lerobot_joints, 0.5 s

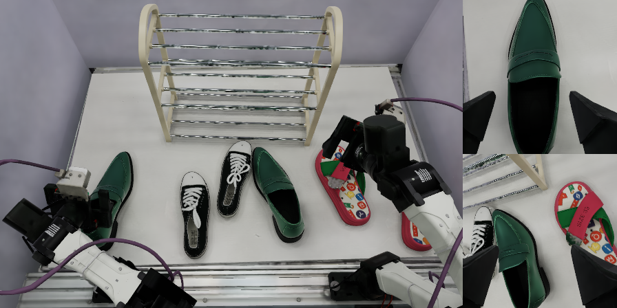R joints 20 55 58 -40 14 35, 278 -224 239, 80 4 -60, -20 -92 -33, 88. L joints 59 43 33 -43 50 50, 190 403 138, 85 -8 -52, -11 -99 -4, 87. Camera -144 44 952, 50 0 -87, -1 -100 -1
{"right_j1.pos": 20.1, "right_j2.pos": 55.3, "right_j3.pos": 57.8, "right_j4.pos": -40.3, "right_j5.pos": 13.9, "right_j6.pos": 34.8, "right_grip.pos": 100, "left_j1.pos": 58.8, "left_j2.pos": 43.3, "left_j3.pos": 32.5, "left_j4.pos": -43.4, "left_j5.pos": 50.1, "left_j6.pos": 49.6, "left_grip.pos": 99}

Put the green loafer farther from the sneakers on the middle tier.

{"right_j1.pos": 20.1, "right_j2.pos": 55.3, "right_j3.pos": 57.8, "right_j4.pos": -40.3, "right_j5.pos": 13.9, "right_j6.pos": 34.8, "right_grip.pos": 100, "left_j1.pos": 59.3, "left_j2.pos": 47.1, "left_j3.pos": 25.3, "left_j4.pos": -33.9, "left_j5.pos": 51.7, "left_j6.pos": 51.8, "left_grip.pos": 99}
